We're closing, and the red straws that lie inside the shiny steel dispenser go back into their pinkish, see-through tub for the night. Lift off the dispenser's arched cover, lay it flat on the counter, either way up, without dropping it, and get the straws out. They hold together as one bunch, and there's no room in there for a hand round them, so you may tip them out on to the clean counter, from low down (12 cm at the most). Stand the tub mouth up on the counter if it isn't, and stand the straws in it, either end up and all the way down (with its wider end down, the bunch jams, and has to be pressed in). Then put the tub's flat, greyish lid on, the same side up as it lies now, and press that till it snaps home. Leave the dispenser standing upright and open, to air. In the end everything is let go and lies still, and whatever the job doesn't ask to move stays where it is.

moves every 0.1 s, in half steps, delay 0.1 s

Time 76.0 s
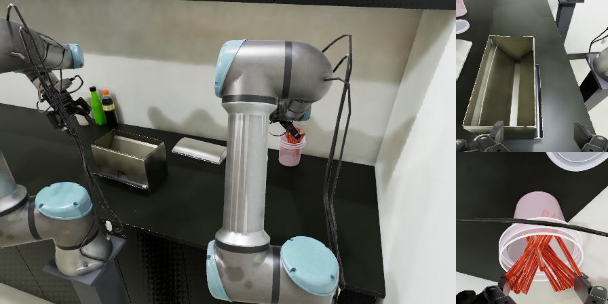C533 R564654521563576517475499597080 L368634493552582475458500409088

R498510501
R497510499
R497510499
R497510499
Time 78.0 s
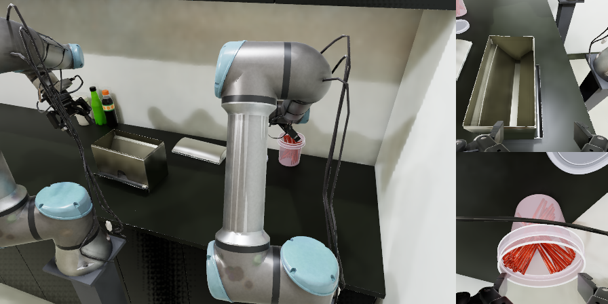C533 R564656521564575517474500597086 L368634493552582475458500409088

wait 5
R502476499
R502450499
R488410495500500500460
R477376493500500500460
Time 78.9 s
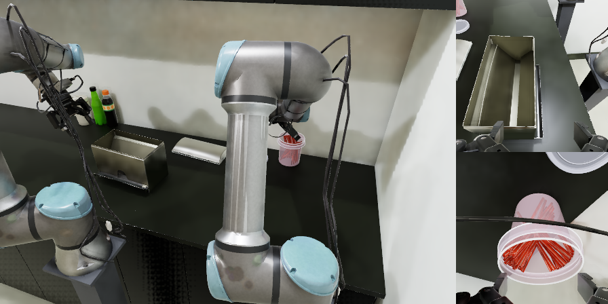C533 R564653521563576517474500597086 L368634493552582475458500409088

R475394493500500500460
R479422494
R486452496500500500460
R493474498502500499463
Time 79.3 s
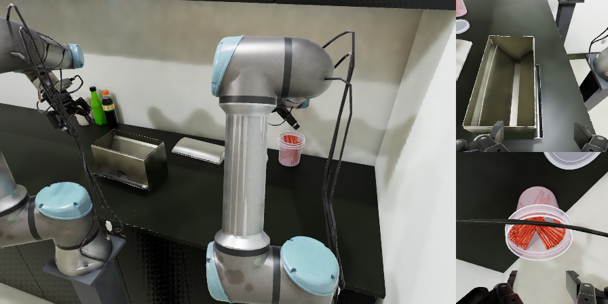C533 R561641521563576516474501597048 L368634493552582475458500409088

R496486499502500499477
R497492499502500499479
R498494501500500500483
R498498501500500500494
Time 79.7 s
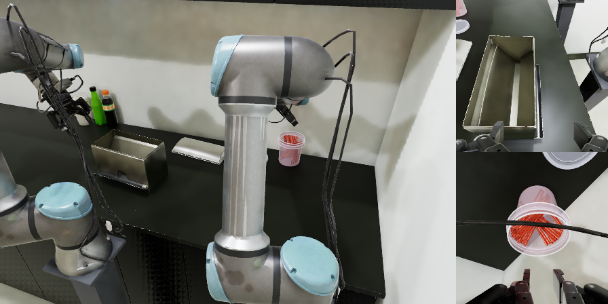C533 R561640521563576517474500597025 L368634493552582475458500409088

hold
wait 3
R466528511495490504500
R387586534484464509500
R309644551471440516500
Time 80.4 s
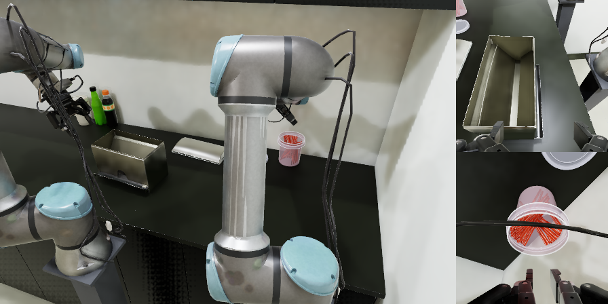C533 R558641521562576517472501596025 L368634493552582475458500409088

R324632547475444512500
R327628537475446512500
R381588522483462507500
R424558512489476506500
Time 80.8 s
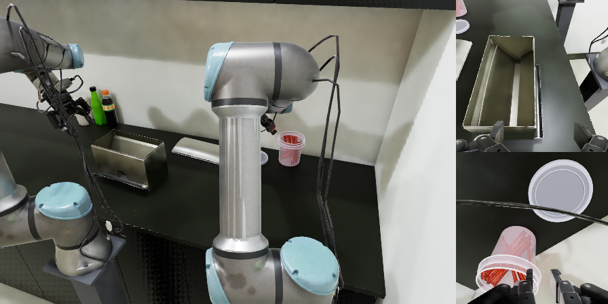C533 R537657527553582522451509586025 L368634493552582475458500409088

R458534505495486504500
R478518503496492501500
R490510501
R496506501
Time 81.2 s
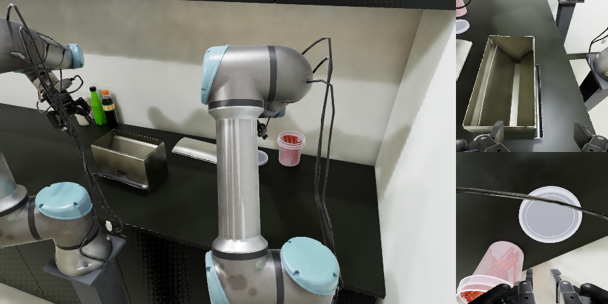C533 R532660528551583523445510583025 L368634493552582475458500409088

R498504501
hold
hold
R500500500
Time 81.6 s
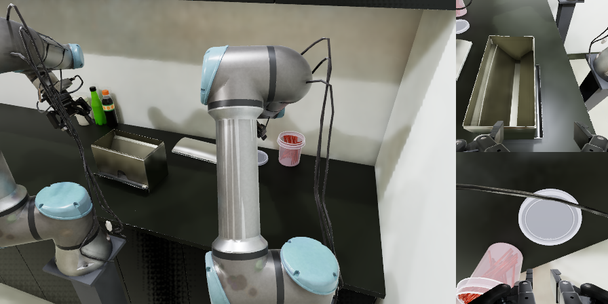C533 R532661528551583523445511583025 L368634493552582475458500409088

R498504501496494501500
R494508500490486503500
R489516499481476506500
R485522499473466507500
R480528498465456509500
R474534498461446510500
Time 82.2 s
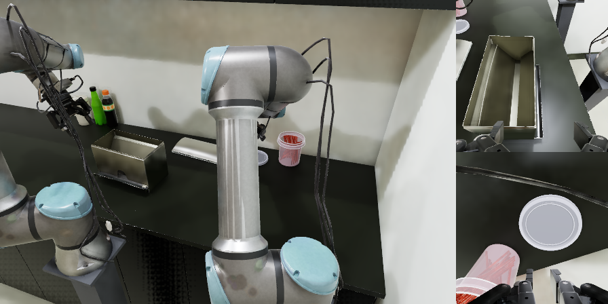C533 R530663528546586522436516575025 L368634493552582475458500409088

R469536495458438514500
R465538495455430517500
R462538493456426519500
R460536492454420521500
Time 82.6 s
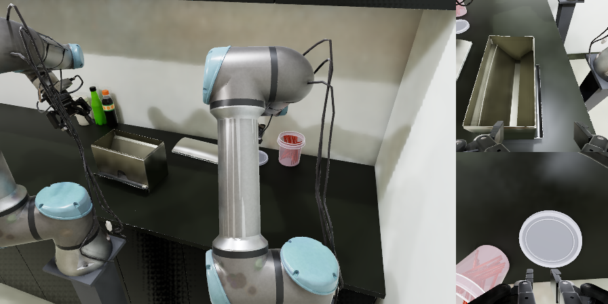C533 R526667527536592517417523551025 L368634493552582475458500409088

R457534491457418524500
R455530489460418526500
R454526488464418526500
R454522488469420527500
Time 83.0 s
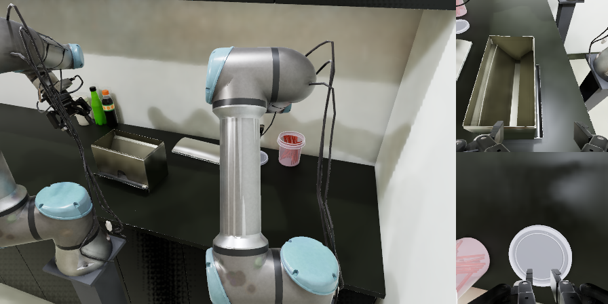C533 R520671526522597510403520516025 L368634493552582475458500409088

R456516489473424528500
R461512490477430526500
R465510490483438525500
R470506491486446521500
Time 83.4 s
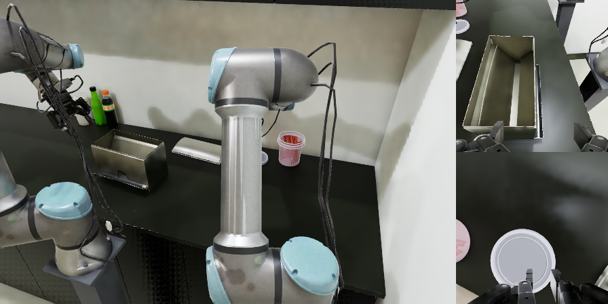C533 R515673525509600503402509483025 L368634493552582475458500409088

R477504493489458518500
R484502495494470513500
R491502497495480510500
R495500497497490505500
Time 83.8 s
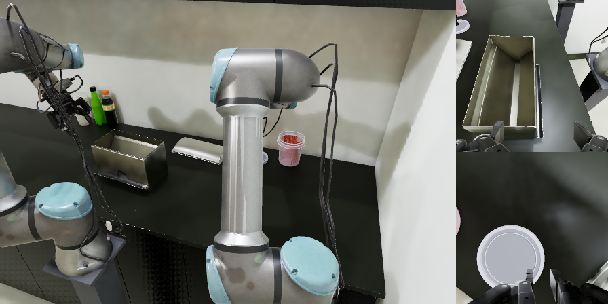C533 R512674524501600500406501467025 L368634493552582475458500409088

R499500498499494503500
hold
hold
hold
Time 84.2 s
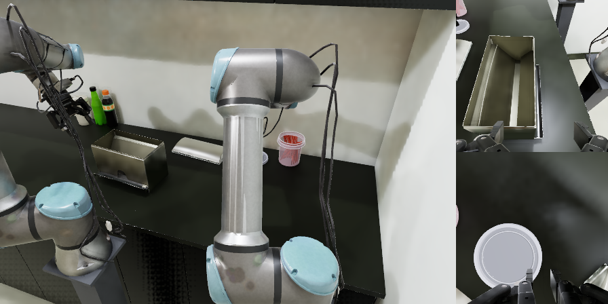C533 R511674524500600500407500464025 L368634493552582475458500409088

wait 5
R501506496
R502514493
R503520491
R503522489
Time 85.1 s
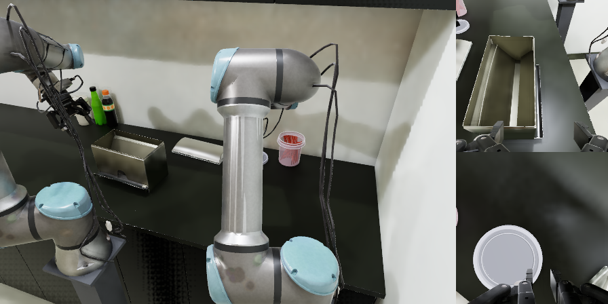C533 R512675523500600500407500464025 L368634493552582475458500409088

R503522489
R503522489
R503520489
R503518491
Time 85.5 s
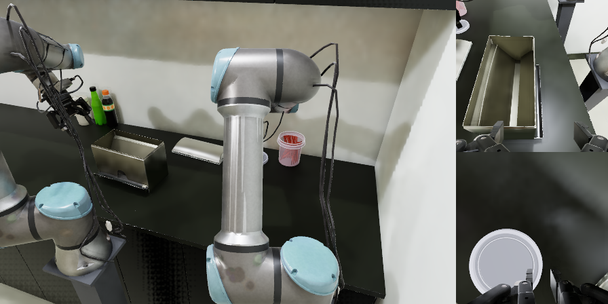C533 R512678522500600500407500465025 L368634493552582475458500409088

R501516491
R502514493
R502514493
R501510496
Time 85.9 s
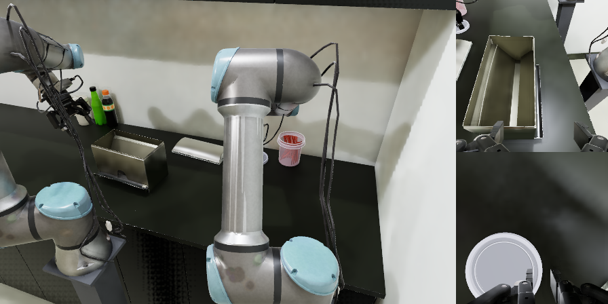C533 R512680521500600500407500465025 L368634493552582475458500409088

R501510497
R500510500
R500510500
R500512500
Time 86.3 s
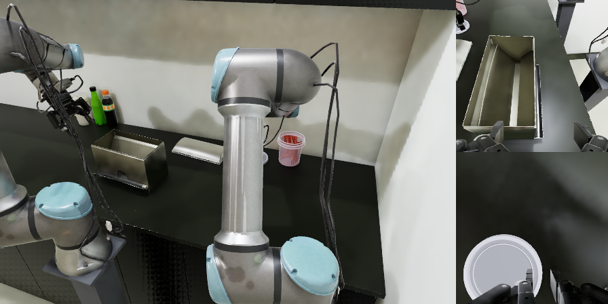C533 R512681520500600500406500465025 L368634493552582475458500409088

R500512500
R500512500
R500512500
R500512500
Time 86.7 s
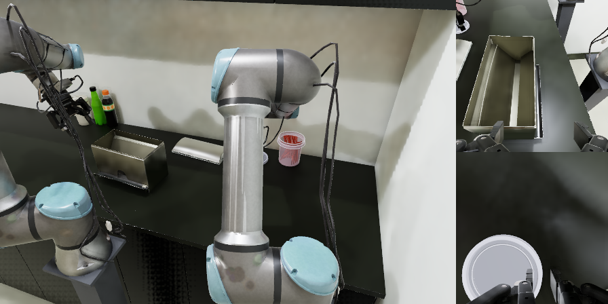C533 R512682520500600500407500465025 L368634493552582475458500409088

R501512502
R501510502
R501510502
R500510500
